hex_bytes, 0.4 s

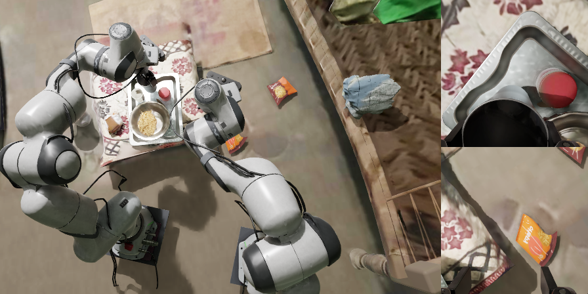R -5 1091 374, 9 98 19, 91 0 -41, 68. L -309 1183 542, 0 100 0, 71 0 -70, 76. Camera 1461, 0 98 21, 100 0 0

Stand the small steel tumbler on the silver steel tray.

8008008008008008003BD8057FF89180080080096C
